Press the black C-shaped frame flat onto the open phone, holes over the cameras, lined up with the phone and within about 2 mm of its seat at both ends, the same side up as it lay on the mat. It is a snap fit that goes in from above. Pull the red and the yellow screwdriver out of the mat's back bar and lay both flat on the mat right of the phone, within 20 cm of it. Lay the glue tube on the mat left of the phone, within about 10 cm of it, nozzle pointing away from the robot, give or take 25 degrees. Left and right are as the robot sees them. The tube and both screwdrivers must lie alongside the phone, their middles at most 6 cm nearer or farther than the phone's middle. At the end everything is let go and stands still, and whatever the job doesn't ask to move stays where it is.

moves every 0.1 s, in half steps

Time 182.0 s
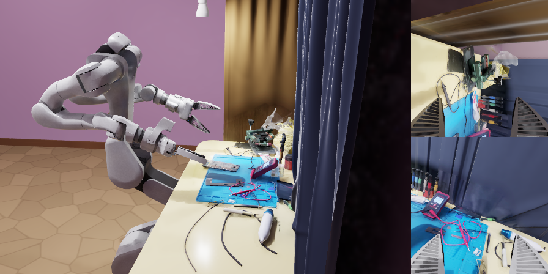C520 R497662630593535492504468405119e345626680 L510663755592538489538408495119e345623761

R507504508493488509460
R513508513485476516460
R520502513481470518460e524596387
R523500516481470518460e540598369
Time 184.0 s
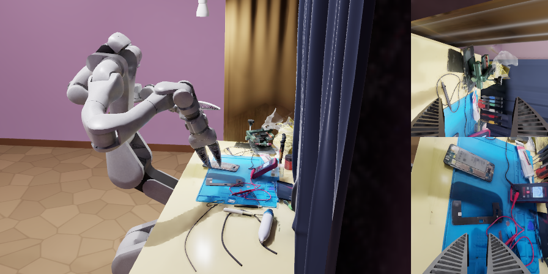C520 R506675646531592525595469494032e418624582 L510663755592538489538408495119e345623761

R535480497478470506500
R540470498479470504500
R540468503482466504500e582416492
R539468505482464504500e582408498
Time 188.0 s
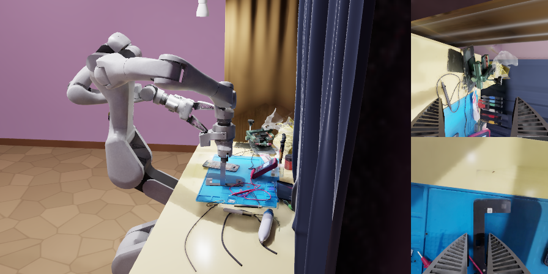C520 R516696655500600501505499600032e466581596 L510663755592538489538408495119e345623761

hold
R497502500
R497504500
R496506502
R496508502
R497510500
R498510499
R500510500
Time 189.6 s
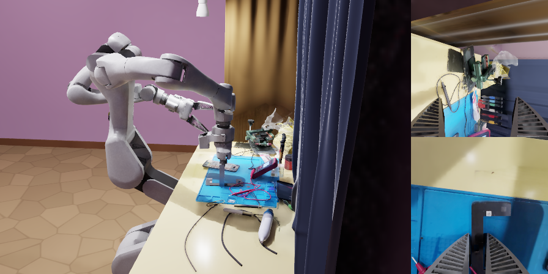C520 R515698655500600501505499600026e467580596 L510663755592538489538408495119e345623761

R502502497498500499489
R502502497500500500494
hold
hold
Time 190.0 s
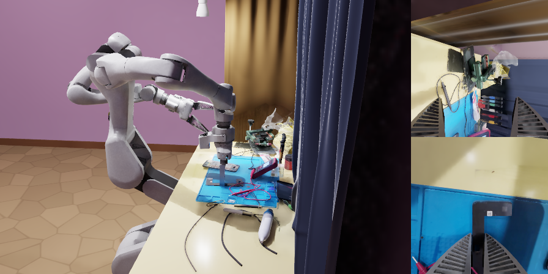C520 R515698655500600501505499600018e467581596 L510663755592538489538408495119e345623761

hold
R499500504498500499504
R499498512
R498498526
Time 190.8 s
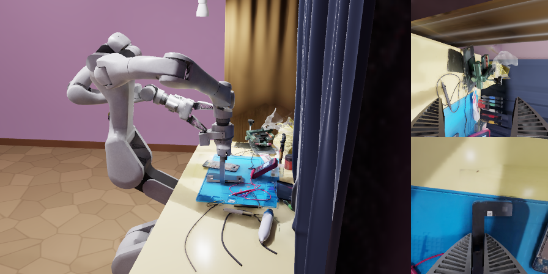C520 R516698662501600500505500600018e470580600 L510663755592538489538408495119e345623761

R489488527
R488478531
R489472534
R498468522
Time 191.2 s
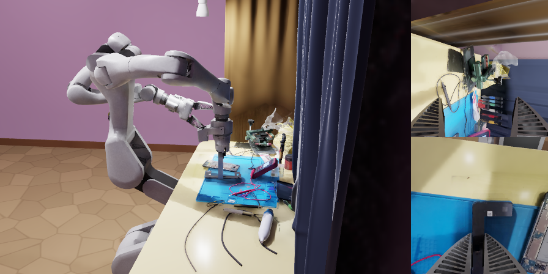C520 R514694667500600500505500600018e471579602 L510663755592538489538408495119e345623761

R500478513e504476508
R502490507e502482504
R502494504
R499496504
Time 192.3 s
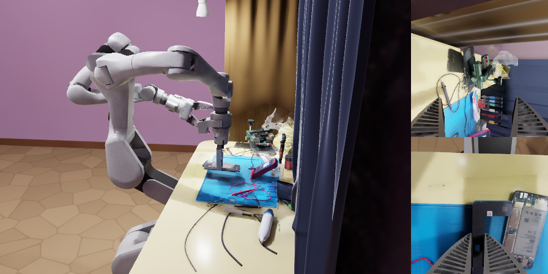C520 R513691677499600501515499599018e475576608 L510663755592538489538408495119e345623761

R492496562500518503500
R494496554500516503500e521488544
R495498542499512502500e517482541
R503500532498508499500
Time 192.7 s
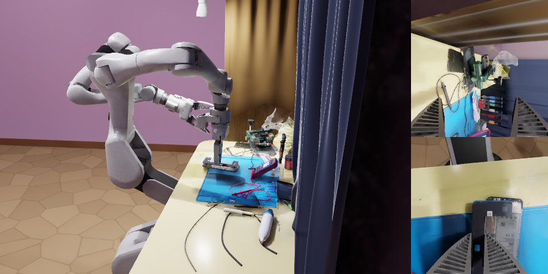C520 R511690688497600502526499597018e479574616 L510663755592538489538408495119e345623761

R502502527498508499500
R502502524500506500500
R500504520502504501500
R498504516500504500500e505486519
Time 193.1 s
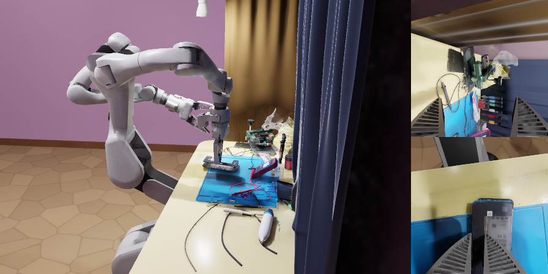C520 R511691692497600501530499595018e480575620 L510663755592538489538408495119e345623761

R499502514500504500500e504482521
R504498511
R505504504
R503510500
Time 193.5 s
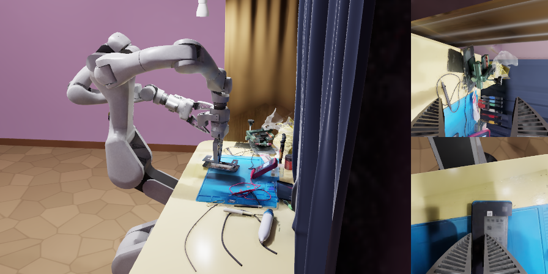C520 R511691695497600502532499595018e481573623 L510663755592538489538408495119e345623761

R501512498
R501508498
R504504498e501494506
R504504498e501492506
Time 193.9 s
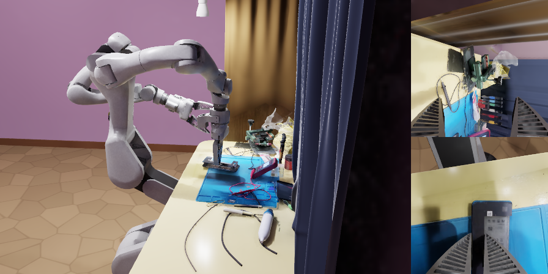C520 R511693695497600502532499595018e481573623 L510663755592538489538408495119e345623761

hold
hold
hold
R500504497
R499508494499502502500
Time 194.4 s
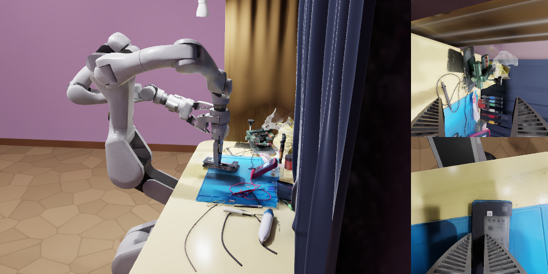C520 R511693695498600501532499595018e481573623 L510663755592538489538408495119e345623761

R500510497
R497514498
R497512498
R500510500
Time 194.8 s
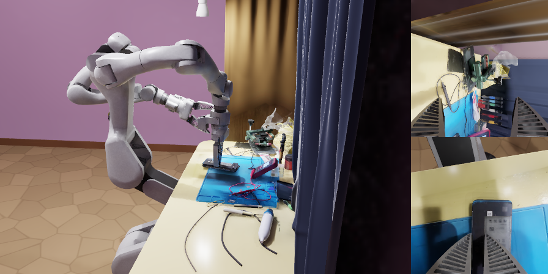C520 R511694694497600501533500595018e482573623 L510663755592538489538408495119e345623761

R501508498
R501508498
R501508498
R501508498
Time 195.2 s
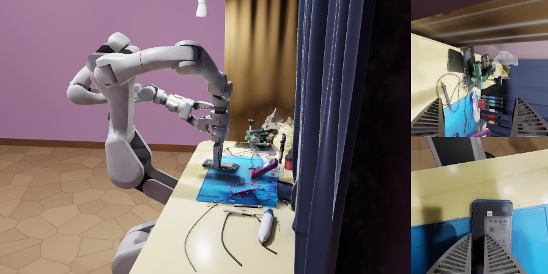C520 R511695694497600501533500595018e482574624 L510663755592538489538408495119e345623761

R501508498e501492508
R501506498e501492508
R503496500
R503492500
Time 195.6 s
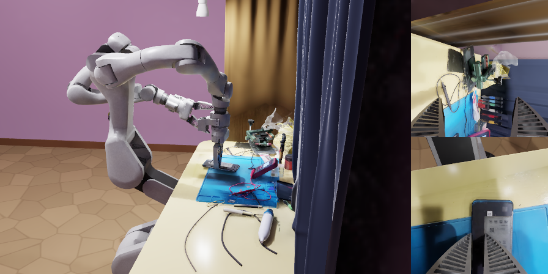C520 R511696694497600501533500595018e482573624 L510663755592538489538408495119e345623761

R500494500
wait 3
R500504500
R500508500
R500508500500500500514
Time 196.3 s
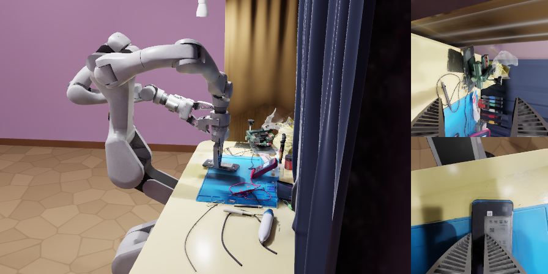C520 R511696694497600501533500595020e482573624 L510663755592538489538408495119e345623761

R500506500500500500512
R503504500500500500508
hold
hold
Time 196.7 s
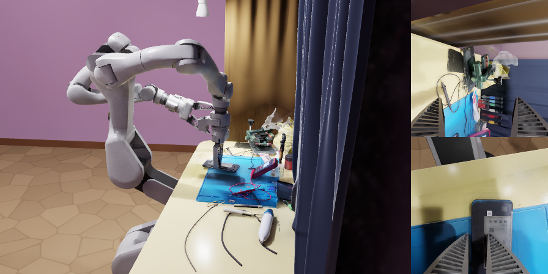C520 R511696694497600501533500595028e482573624 L510663755592538489538408495119e345623761

hold
R500492500
R500480500
R498464499500500500518
R499452502500498500518
R500468503500498500510
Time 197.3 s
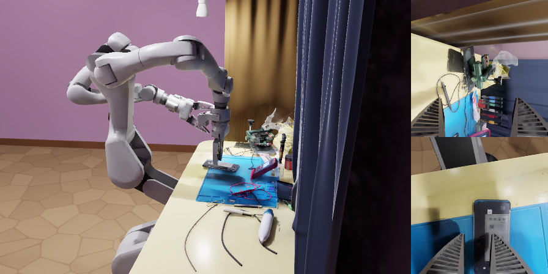C520 R511691694496600501533500595044e481570624 L510663755592538489538408495119e345623761

R500486503
R499496502
R499496502
R499496502
R499498502
R499498504
hold
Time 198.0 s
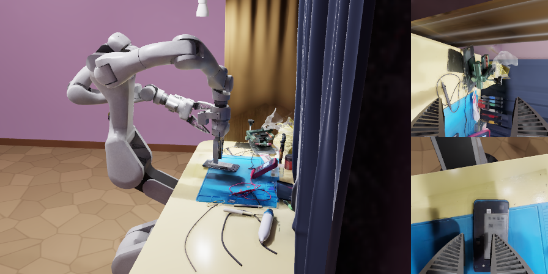C520 R511689694497600501532500595045e481569624 L510663755592538489538408495119e345623761

hold
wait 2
R530494503504516498500
R558490507506532495500
R576488506508542493500
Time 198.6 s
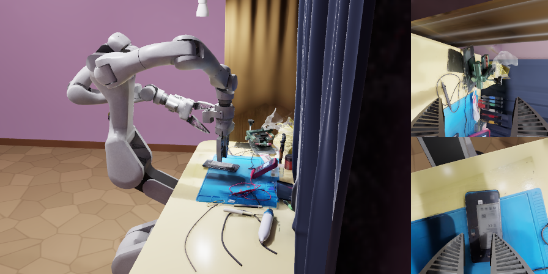C520 R518687695498600504545497589045e481570623 L510663755592538489538408495119e345623761

R576488506508542493500
R578490504506540495500
R576490506508540496500
R576490506508540496500
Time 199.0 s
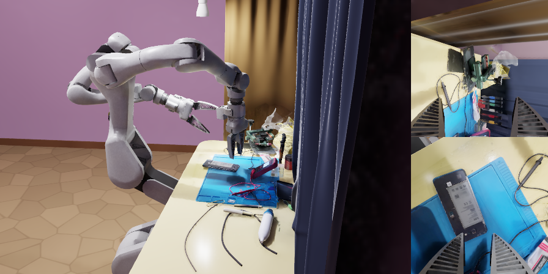C520 R532684697503599510568491573045e482572625 L510663755592538489538408495119e345623761

R575490505508540493500
R575492505508540493500
R575492505506540495500
R575492505506540495500
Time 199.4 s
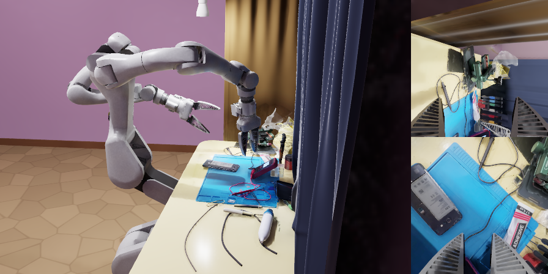C520 R547681698510599513585484550045e483576628 L510663755592538489538408495119e345623761

R572492505506540495500e509536527
R544498501502524497500e505528516
R536504495501522498500
R541500499504524498500
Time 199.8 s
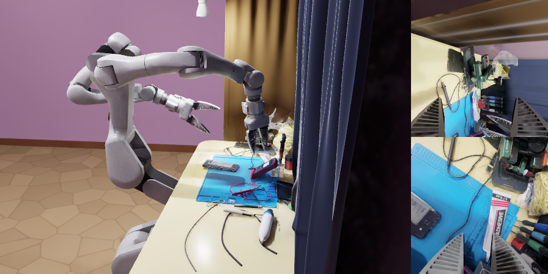C520 R557680699515598514593481533045e484580632 L510663755592538489538408495119e345623761

R542498502504524498500
R526500500501516498500
R520508500502514497500
R520514500502516497500
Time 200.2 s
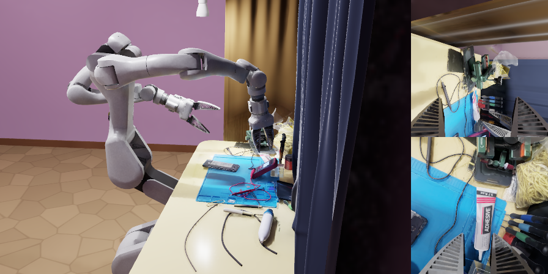C520 R562680700519597514595479521045e485583635 L510663755592538489538408495119e345623761

R518518499501516498500
R514514501501514498500
R510512500503512500500
R508512499503510500500
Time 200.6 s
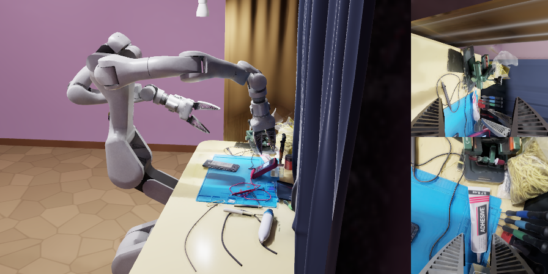C520 R565682701520597514597478513045e485585637 L510663755592538489538408495119e345623761

R510510497501508498500
R507510498
R504512498
R502510497
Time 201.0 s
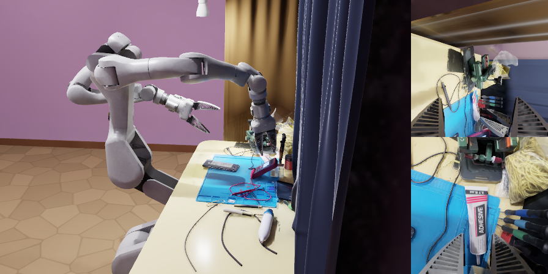C520 R566683701521597514597477510045e485586638 L510663755592538489538408495119e345623761

R502506497
R502504497
R502502497
R502502497
R502502497
R502502497
R502502497
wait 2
R504518501495496506500
R506536505493492512500
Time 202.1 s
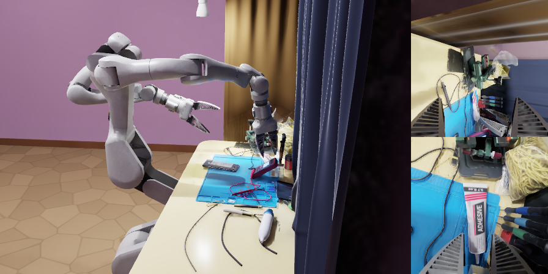C520 R567686700519597513597480511045e485589642 L510663755592538489538408495119e345623761

R503544512497494510500
R502546514
R499540507
R498532506
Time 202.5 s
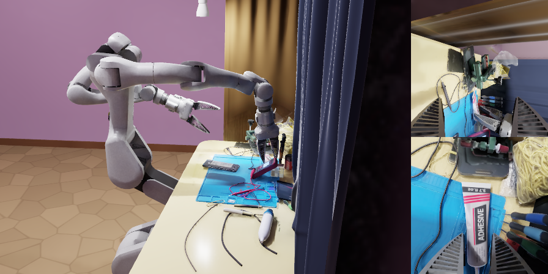C520 R568693702516598512598483512045e484596650 L510663755592538489538408495119e345623761

R498520503
R496514502
R500510500
R500508500
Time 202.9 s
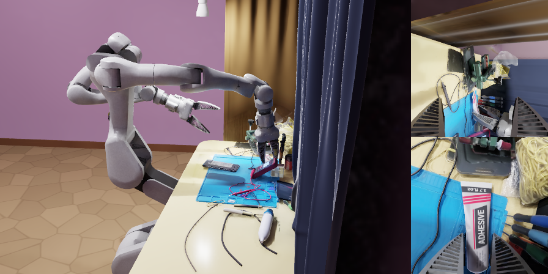C520 R568696703515598512598483512045e484598652 L510663755592538489538408495119e345623761

R497506500498498499495
R498504499498498499495
R501500496500500500492
R501500496500500500492
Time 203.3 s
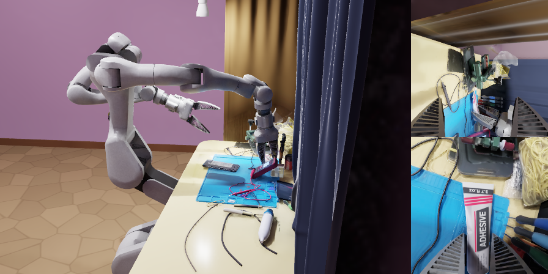C520 R568696703516598512598483513042e484599652 L510663755592538489538408495119e345623761

R501500496499500502495
R500500497499498502495
R494466498500498500506
R488430493
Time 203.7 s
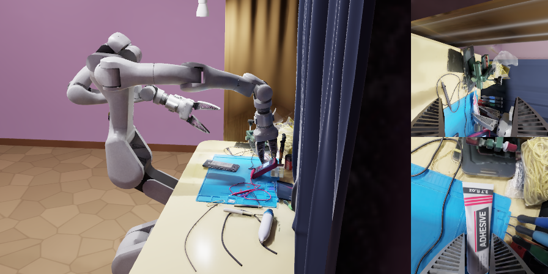C520 R566693702515598512598484514041e484597650 L510663755592538489538408495119e345623761

R499440492
R505472496
R502494501
hold
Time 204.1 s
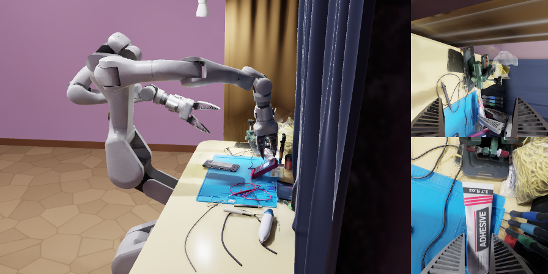C520 R566688701515598512598483514041e485592647 L510663755592538489538408495119e345623761

hold
hold
hold
hold
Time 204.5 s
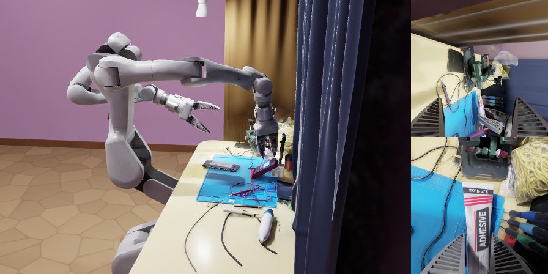C520 R567688701515598512598483513041e485592647 L510663755592538489538408495119e345623761

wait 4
R481498508500484500500
R463496515500468500500
R459494511498462499500
R461492508500464497500
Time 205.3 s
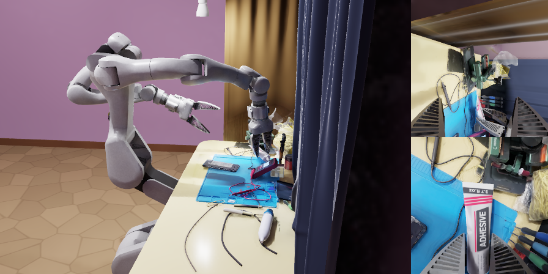C520 R559687705512598515593484533041e485588641 L510663755592538489538408495119e345623761

R460494509500462497500
R460496509498462499500
R459498511500462500500
R457500510500462500500
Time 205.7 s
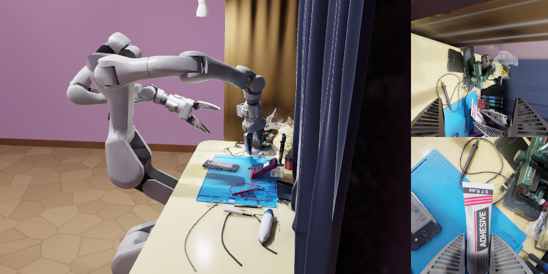C520 R551686709508598519581483556041e485585636 L510663755592538489538408495119e345623761

R457504510498462499500
R456508511498462499500
R456510511498462499500
R454512510500462500500
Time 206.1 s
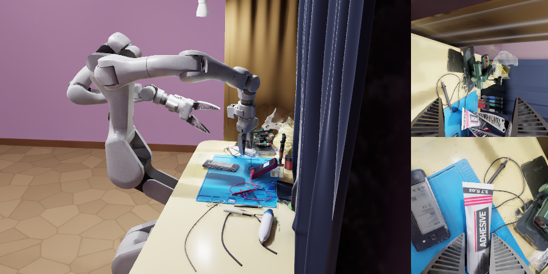C520 R543686712504598520565483574041e485584634 L510663755592538489538408495119e345623761

R456514511500462500500
R456516511499462502500
R455518513499464502500
R460520509498468499500
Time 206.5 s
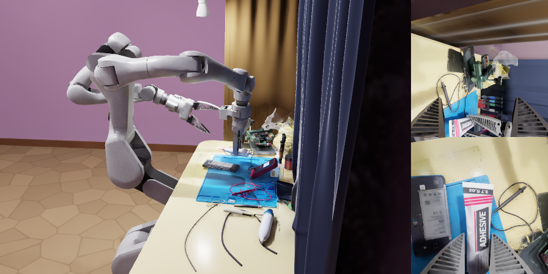C520 R534689715498598520542483589041e485585634 L510663755592538489538408495119e345623761

R471516505498476499500
R479520504500484500500
R489524501500488500500
R492524497499490502500
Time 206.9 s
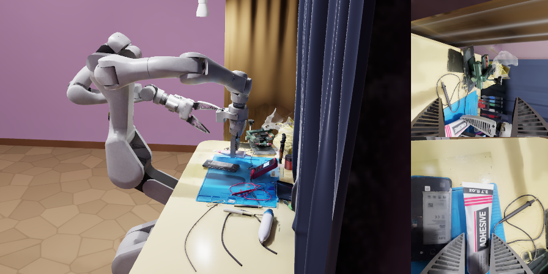C520 R531691717496598520532482593041e485586635 L510663755592538489538408495119e345623761

R494520498499492502500
R492520497498494499500
R492518497498494499500
R494514498
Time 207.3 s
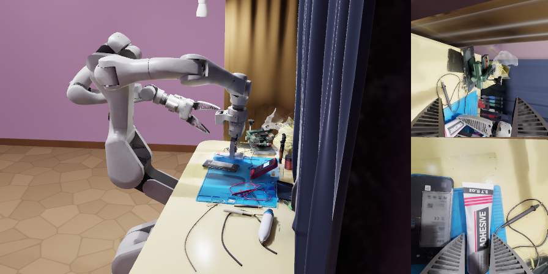C520 R529694717495598520528482594041e485588636 L510663755592538489538408495119e345623761

R498514496
R501516496
R501512496500498500514
R498508496500498500512
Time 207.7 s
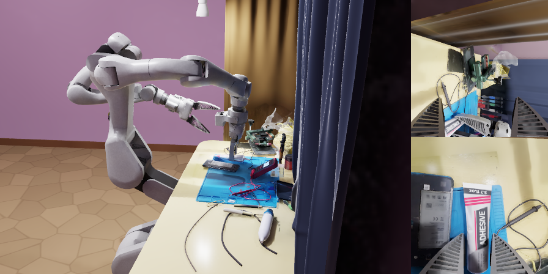C520 R529695717495598520527482595048e485589637 L510663755592538489538408495119e345623761

R499508494500498500507
R499508494
R499506494
R501506493
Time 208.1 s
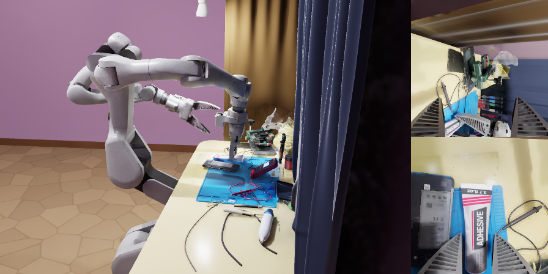C520 R529695717495598520526482595051e485589637 L510663755592538489538408495119e345623761

R501504496
hold
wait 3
R505466491498500496500
R512430481498500493500
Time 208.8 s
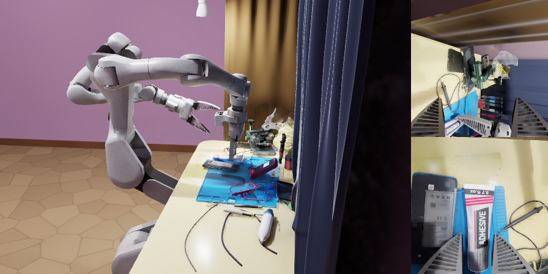C520 R529694716495598519525483595051e485588636 L510663755592538489538408495119e345623761

R530428470493502479500
R541444466490500467500
R545460461488500463495
R547464463488500463495
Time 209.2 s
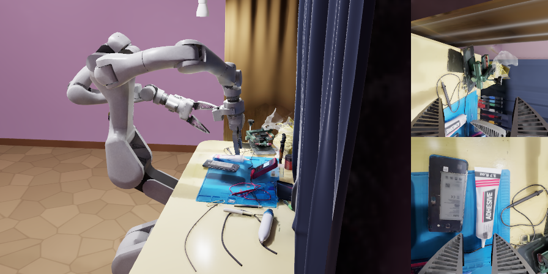C520 R537683708516598512521485596048e483573629 L510663755592538489538408495119e345623761

R545468464489500461492
R544468466489500461492e489468479
R541468466490500464492e491478483
R539470467490500464492
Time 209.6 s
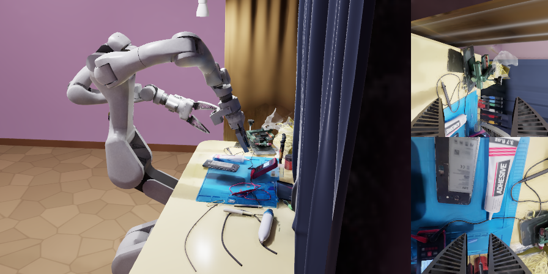C520 R545678701542591504517487598034e481566625 L510663755592538489538408495119e345623761

R541472463488500463492
R540470468488498463492
R539470469490498464493
R536470470491498463500
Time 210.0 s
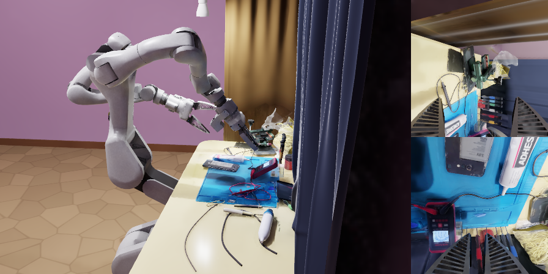C520 R553673694561579499513491599023e480563626 L510663755592538489538408495119e345623761

R537472468489498461500
R538472471488500463500
R540476475489500466500e511514539
R535484481490498470500e512520537
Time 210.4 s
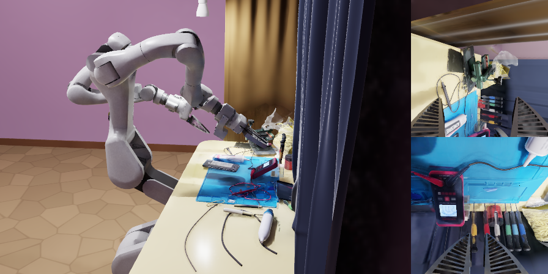C520 R562667687580560494510497599022e482563632 L510663755592538489538408495119e345623761

R522496484494500478500
R522500494497500485500
R521504499497500488500
R520504497497500490500
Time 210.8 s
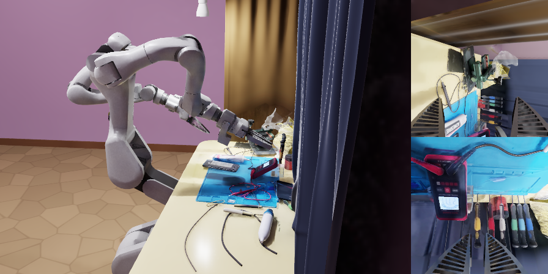C520 R567667685587549492510499600022e483567638 L510663755592538489538408495119e345623761

R516504499499500492500
R514502498499500492500
R511502499499500494500
R511502499499500494500
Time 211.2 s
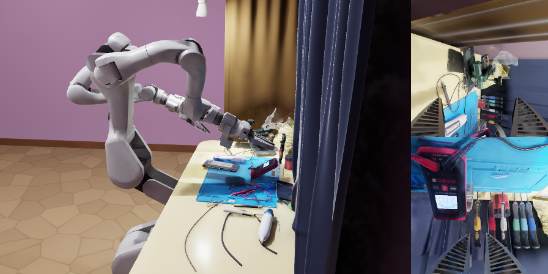C520 R570668684590544492509500600022e484570641 L510663755592538489538408495119e345623761

R511502499499500494500
R508502499499500494500
R507500498
hold
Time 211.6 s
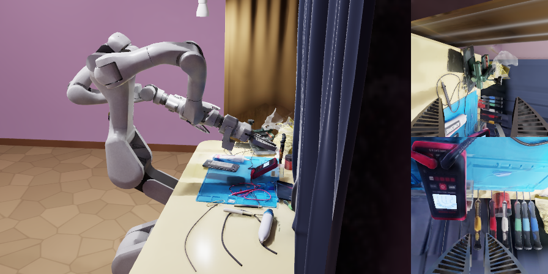C520 R571669684591541492509501600022e485572642 L510663755592538489538408495119e345623761

hold
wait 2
R515504497498502499500
R529510495
R531518493
